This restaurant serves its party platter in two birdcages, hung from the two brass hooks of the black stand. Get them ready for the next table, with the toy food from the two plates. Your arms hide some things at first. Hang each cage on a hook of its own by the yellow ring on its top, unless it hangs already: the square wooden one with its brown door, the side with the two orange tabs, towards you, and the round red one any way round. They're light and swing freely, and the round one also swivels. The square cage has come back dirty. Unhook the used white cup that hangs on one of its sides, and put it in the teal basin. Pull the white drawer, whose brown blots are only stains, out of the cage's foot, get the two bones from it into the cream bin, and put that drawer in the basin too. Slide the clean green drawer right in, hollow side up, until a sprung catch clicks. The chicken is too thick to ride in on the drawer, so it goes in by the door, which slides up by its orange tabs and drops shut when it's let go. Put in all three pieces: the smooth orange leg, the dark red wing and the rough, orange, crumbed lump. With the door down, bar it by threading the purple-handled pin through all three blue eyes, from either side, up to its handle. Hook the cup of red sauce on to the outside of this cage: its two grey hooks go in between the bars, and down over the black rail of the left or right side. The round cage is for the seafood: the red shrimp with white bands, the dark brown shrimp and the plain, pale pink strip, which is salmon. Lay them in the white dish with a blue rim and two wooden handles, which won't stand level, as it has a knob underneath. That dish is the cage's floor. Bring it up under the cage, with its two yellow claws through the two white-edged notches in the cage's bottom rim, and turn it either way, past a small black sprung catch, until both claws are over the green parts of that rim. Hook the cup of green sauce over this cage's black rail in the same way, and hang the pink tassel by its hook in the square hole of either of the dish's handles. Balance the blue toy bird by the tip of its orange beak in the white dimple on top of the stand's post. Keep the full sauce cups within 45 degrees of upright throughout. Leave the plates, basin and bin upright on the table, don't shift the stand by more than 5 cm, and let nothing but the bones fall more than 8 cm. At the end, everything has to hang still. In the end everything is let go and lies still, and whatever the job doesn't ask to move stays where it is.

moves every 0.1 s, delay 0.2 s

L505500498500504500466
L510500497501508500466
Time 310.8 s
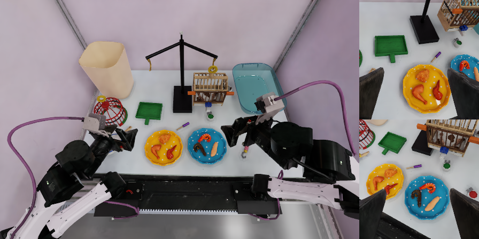C559 R539624321456529585590515541086 L446638325534515593593483469086

L511500497501510500475
L510500498502511501500
L507501500503511501500
L506500502505511502500
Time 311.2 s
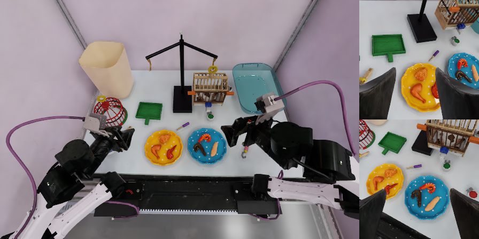C559 R539624321456530585590515541086 L447638325536516592593482467052

L505498504507512502500
L507495504510514502500
L502493508512514504500
L497493513514513506500
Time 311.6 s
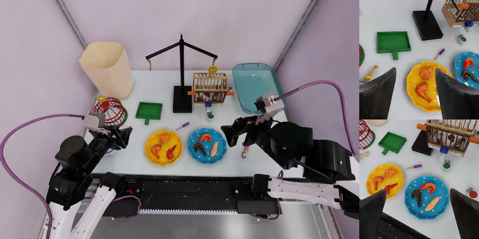C559 R539624321456530585590515541086 L443642328534519592593483469052

L491495517514513508500
L488498522514513509500
L491498520512512509500
L489500520512511509500
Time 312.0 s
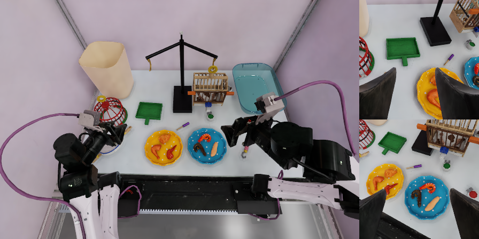C559 R539624321456530585590515541086 L437643332532514594594486469052

L486500521512510510500
L478504524512507510500
L473509527510506510500
L474510527510506509500
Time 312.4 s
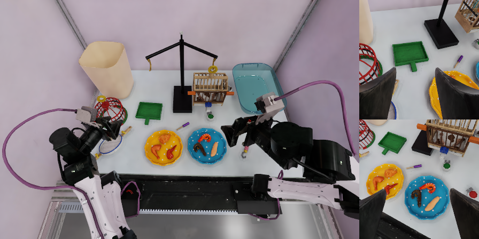C559 R539624321456530585590515541086 L430646341536511592593491464052

L474509526510506510500
L483502517510505509500
L482502517510505509500
L481504518509505509500
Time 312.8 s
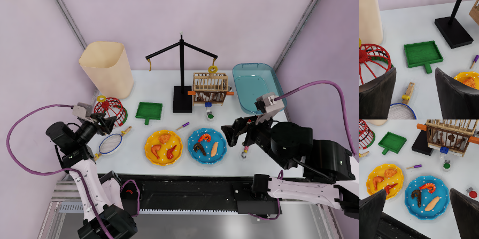C559 R539624321456530585590515541086 L420654349538511592593493463052

L476509523508505508500
L473516525506505507500
L472515525507505507500
L473509524509505508500
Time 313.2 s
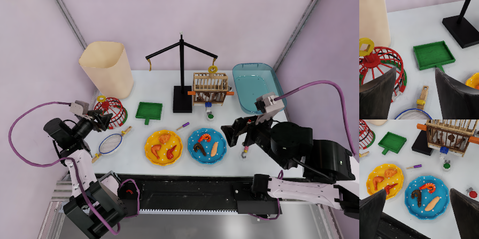C559 R539624321456530585590515541086 L413659356539511591592495461052

L472506525509505508500
L472503526509505508500
L474499524509505508500
L481496518509504508500
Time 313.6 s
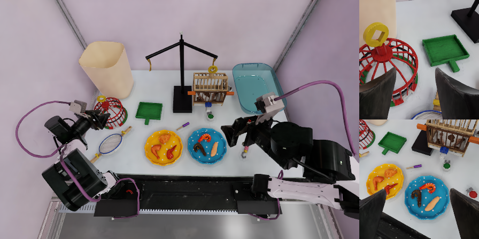C559 R539624321456530585590515541086 L405669363541512590591492460052

L485495514508504507500
L487494511507504506500
L486495511506504506500
L488496510505503505500
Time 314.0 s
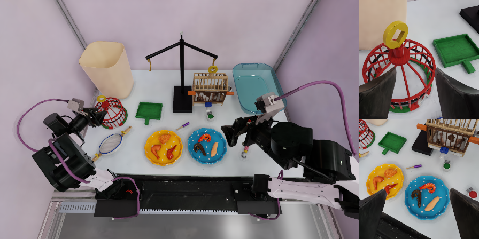C559 R539624321456530585590515541086 L399673369542511590591495458052

L491496508505503504500
L493495506505503504500
L493494505505503504500
L493493505504503504500
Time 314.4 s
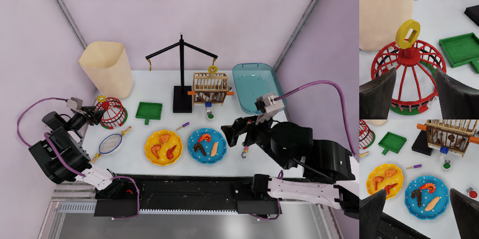C559 R539624321456530585590515541086 L395675372543511590590496458052

L493494506504503504500
L494494505504503503500
L496495503503502502500
L498494501503502502500
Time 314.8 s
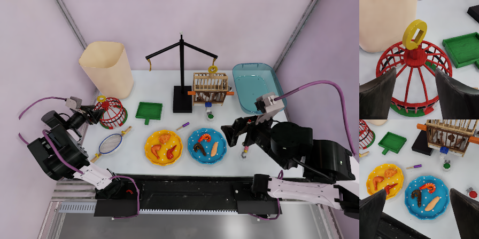C559 R539624321456530585590515541086 L393675374543510590590498457052

L498491500504502503500
L498491500504502503500
L499491500504502503500
L499492501503502502500
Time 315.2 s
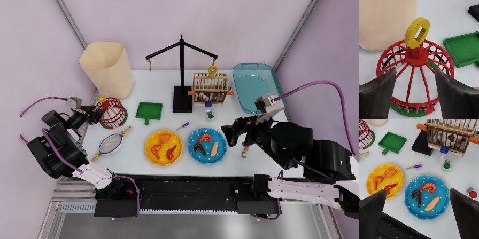C559 R539624321456530585590515541086 L393676374543510590590497457052

L500493501503502502500
L500495500
hold
hold
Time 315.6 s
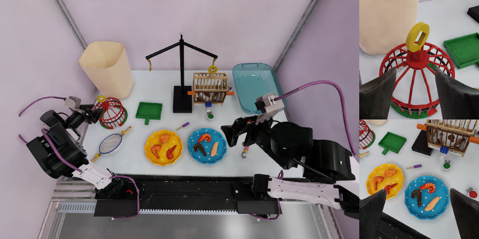C559 R539624321456530585590515541086 L393674374544509589590500455052

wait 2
L503502503
L506504507
L510506513
L511510516
